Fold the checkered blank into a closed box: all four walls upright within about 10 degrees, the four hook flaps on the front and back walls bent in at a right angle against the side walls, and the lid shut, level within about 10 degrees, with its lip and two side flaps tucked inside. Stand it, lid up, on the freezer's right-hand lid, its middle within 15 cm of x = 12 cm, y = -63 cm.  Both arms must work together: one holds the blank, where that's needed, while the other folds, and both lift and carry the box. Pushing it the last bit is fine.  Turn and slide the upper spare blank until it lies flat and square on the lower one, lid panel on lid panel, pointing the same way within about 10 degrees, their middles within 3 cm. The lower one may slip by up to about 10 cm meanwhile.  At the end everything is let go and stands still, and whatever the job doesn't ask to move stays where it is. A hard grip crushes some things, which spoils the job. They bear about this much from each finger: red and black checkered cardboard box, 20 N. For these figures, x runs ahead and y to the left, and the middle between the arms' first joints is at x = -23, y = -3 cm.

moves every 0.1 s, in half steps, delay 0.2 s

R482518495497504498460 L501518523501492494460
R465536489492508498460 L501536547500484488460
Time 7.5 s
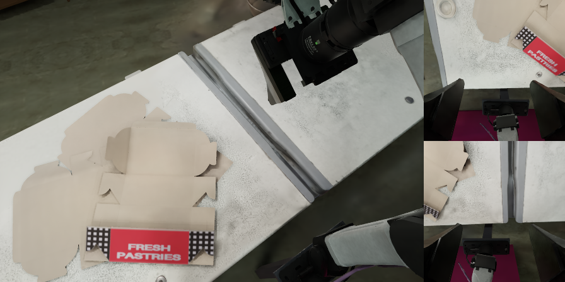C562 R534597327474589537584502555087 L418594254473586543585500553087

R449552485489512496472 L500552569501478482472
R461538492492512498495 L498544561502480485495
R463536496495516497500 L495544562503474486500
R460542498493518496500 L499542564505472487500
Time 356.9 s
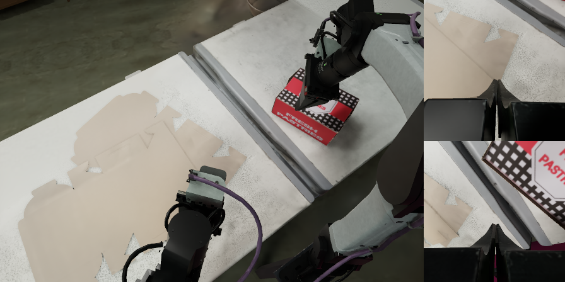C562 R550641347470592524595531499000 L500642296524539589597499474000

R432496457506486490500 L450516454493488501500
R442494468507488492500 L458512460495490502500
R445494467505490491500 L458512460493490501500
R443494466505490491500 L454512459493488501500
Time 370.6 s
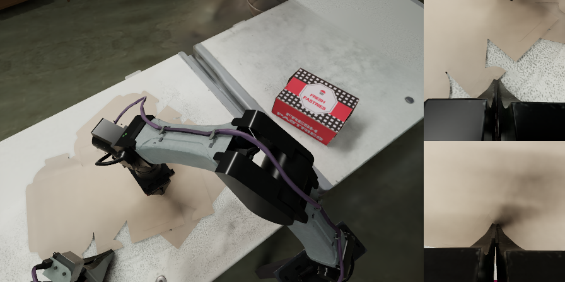C562 R467672303489599506577505563000 L444670269546528584588490454000

R508510482491498495500 L425504568501488519500
R507510479491498495500 L430504568499488518500
R507510479491498495500 L440504563500490516500
R507510479489498496500 L449504550499490513500
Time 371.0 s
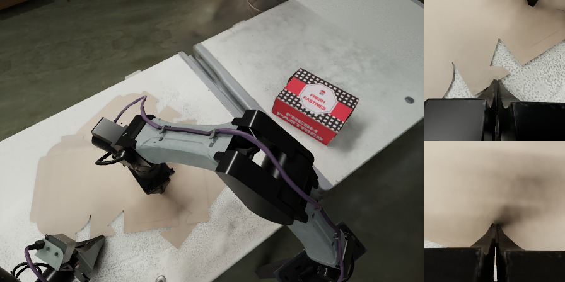C562 R467672304488599507577504563000 L437670277544529585590493456000

R508510477489498496500 L457504545500492512500
R506510476489498496500 L463504541500494509500
R506510476489496496500 L466504541500494509500
R506510476489496496500 L470504538500496509500
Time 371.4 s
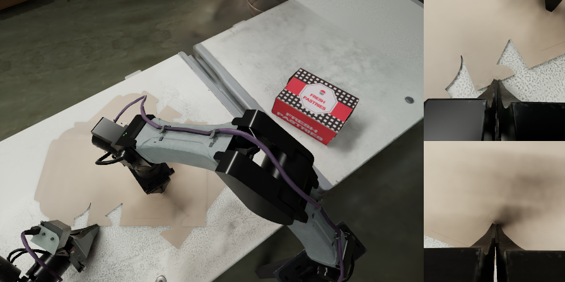C562 R467672304488599508577504563000 L433670283542530586590495458000

R506510476489496496500 L474504529500496509500
R506510476489496496500 L476504530500496509500
R506510476489496496500 L479504529501496507500
R506510476489496496500 L477504533501498507500
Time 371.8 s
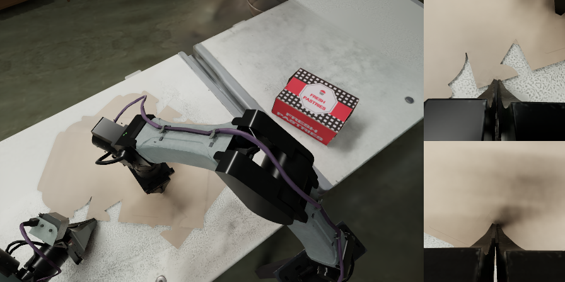C562 R467672304488599508578504563000 L431670286541531586591496458000

R506510476489496496500 L479504529501498507500
R506510476489496496500 L482504524501498507500
R506510476489496496500 L485506519502498505500
R506510476489496496500 L487504516
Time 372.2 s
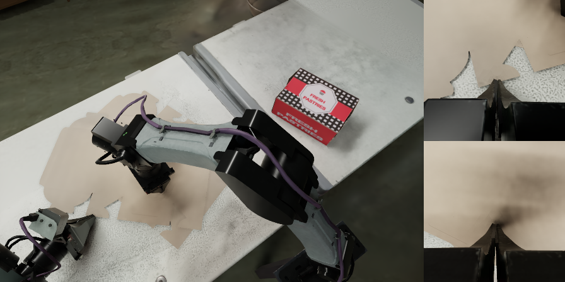C562 R467672304488599508578504563000 L430670288540531586591497459000

R506510476489496496500 L487504516
R506510476489496496500 L487506516
R506510476489496496500 L487506516
R506510476489496496500 L487504516
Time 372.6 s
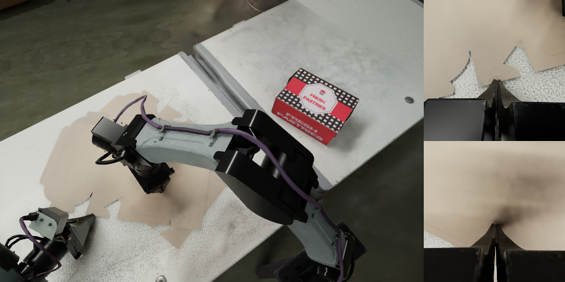C562 R467672304488599508578504563000 L429670289540531586591497459000

R506510476489496496500 L488506514
R506510473489496496500 L487504527
R504510472489496496500 L486504541500502504500
R505510471489496496500 L487504557500504504500
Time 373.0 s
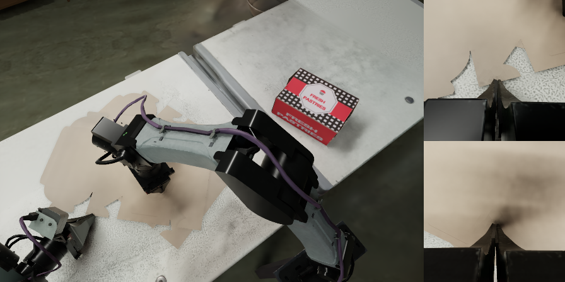C562 R467672304488599508578504563000 L429670289540531586591497459000

R504510468489496496500 L491504566500504504500
R503510465489496496500 L496506564501504503500
R502510464489496496500 L503506561499506502500
R501510462489496496500 L507506557500506500500
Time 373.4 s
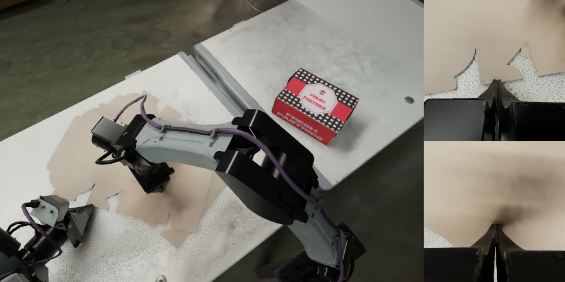C562 R467672305489599509578504563000 L427670296540532586591499458000

R500510459486496497500 L510506552498508499500
R500510459486496497500 L512506541497506496500
R500510459486496497500 L514506537497506496500
R500510459486496497500 L515506531497506496500
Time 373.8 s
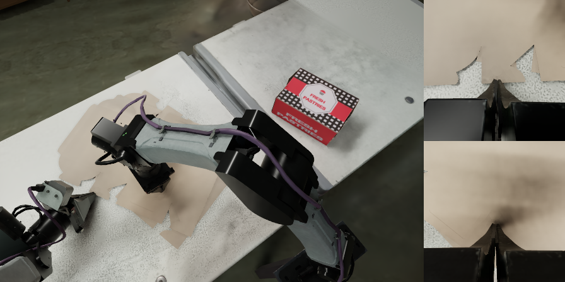C562 R467672305489599509578503563000 L427670303541532585590501456000

R500510459486496497500 L516508532499508497500
R500510459486496497500 L517508528499508497500
R499510456486496497500 L518508529499508497500
R499510456486496497500 L520508530499508497500
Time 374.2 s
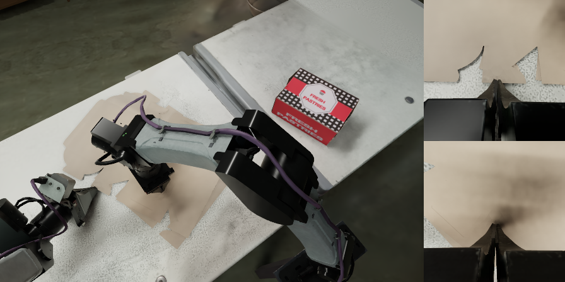C562 R467672305489599509578503563000 L427671306542532585589501455000

R499510456486496497500 L521508528498508495500
R501510457486496497500 L520508522498508495500
R500510459488496498500 L518508517498506495500
R500510459488496498500 L517508514497506496500
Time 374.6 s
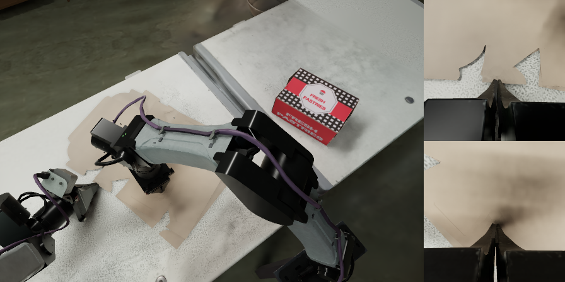C562 R467672304489599509578503563000 L428671309543532584589501454000

R502510460486498497500 L516508512497506496500
R504510461487498495500 L516508512497506496500
R504510461487498495500 L516506509497506496500
R504510461486498497500 L515508506498506495500
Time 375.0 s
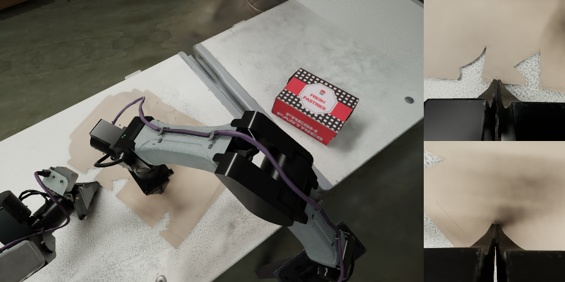C562 R467672304489599509577503563000 L428671309543532584589501454000

R503510463486498497500 L515508506498506495500
R503510463486498497500 L515508506498506495500
R503510463486498497500 L515508506500506496500
R501508462486496497500 L514508503499506497500
R497508460486496497500 L514508503499506497500
R496506459486496497500 L516508504499506497500
R491504458488498498500 L514508503499506497500
R493504459488498498500 L514508503499504497500
R494504462488498498500 L514508503497504496500
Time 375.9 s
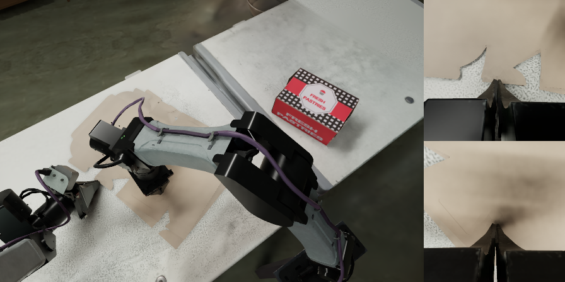C562 R466672303489599509577503563000 L428671310544532584589501454000

R494504465488498498500 L514508503497504496500
R496504466488498498500 L512508502497504496500
R495504468488498498500 L513508501497504496500
R495504468488498498500 L512508500
